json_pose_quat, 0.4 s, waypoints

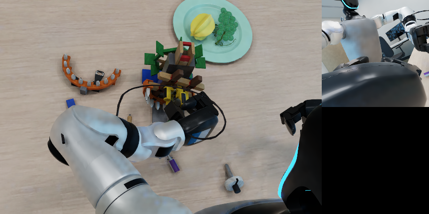R 198 -196 183, -54 79 30, 60 60 -52, 21, tips -33 71 132, -34 98 125, -59 42 53. L 296 25 117, 85 15 -50, -5 -93 -36, 14, tips 24 73 117, 24 96 119, 54 44 49. Camera 6 210 728, 41 -20 -89, -6 -98 19
{"right": {"position": [0.198, -0.196, 0.183], "rotation": [0.790, -0.416, -0.422, -0.157], "gripper": 0.021, "thumb": [-0.033, 0.071, 0.132], "index": [-0.034, 0.098, 0.125], "middle": [-0.059, 0.042, 0.053]}, "left": {"position": [0.296, 0.025, 0.117], "rotation": [0.148, -0.860, 0.109, -0.476], "gripper": 0.014, "thumb": [0.024, 0.073, 0.117], "index": [0.024, 0.096, 0.119], "middle": [0.054, 0.044, 0.049]}}

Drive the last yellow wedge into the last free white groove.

{"right": {"rotation": [0.790, -0.416, -0.423, -0.157], "gripper": 0.027, "thumb": [-0.033, 0.072, 0.132]}, "left": {"position": [0.303, 0.025, 0.118], "rotation": [0.149, -0.861, 0.109, -0.475], "gripper": 0.000}}
